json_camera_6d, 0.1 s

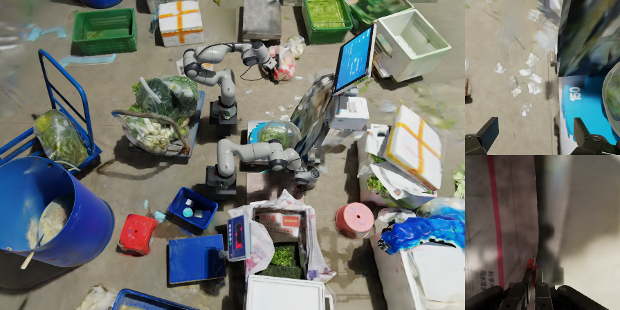R 578 294 2520, -5 45 89, 100 4 3, 8. L 311 -579 2270, 43 40 81, -4 90 -43, 88. Camera 2413, 1 -45 -89
{"right": {"position": [0.578, 0.294, 2.520], "rotation": [0.018, -0.892, 0.452, 0.999, 0.037, 0.033], "gripper": 0.008}, "left": {"position": [0.311, -0.579, 2.270], "rotation": [0.903, -0.148, -0.403, -0.043, 0.903, -0.428], "gripper": 0.088}}

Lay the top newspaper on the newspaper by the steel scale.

{"right": {"position": [0.577, 0.295, 2.520], "rotation": [0.020, -0.891, 0.454, 0.999, 0.039, 0.032], "gripper": 0.000}, "left": {"position": [0.311, -0.579, 2.270], "rotation": [0.903, -0.148, -0.403, -0.043, 0.903, -0.428], "gripper": 0.088}}
